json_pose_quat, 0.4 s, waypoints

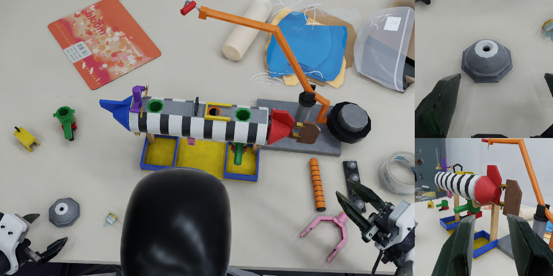R 207 -256 190, 68 70 21, 72 -70 1, 27. L 177 295 35, 72 -49 -49, -56 -83 1, 77. Camera -101 -28 893, 50 1 -87, 3 -100 0
{"right": {"position": [0.207, -0.256, 0.190], "rotation": [0.299, -0.579, -0.247, -0.717], "gripper": 0.027}, "left": {"position": [0.177, 0.295, 0.035], "rotation": [0.152, 0.825, -0.252, 0.482], "gripper": 0.077}}

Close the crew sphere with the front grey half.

{"right": {"gripper": 0.028}, "left": {"position": [0.180, 0.312, 0.036], "rotation": [0.140, 0.830, -0.249, 0.479]}}
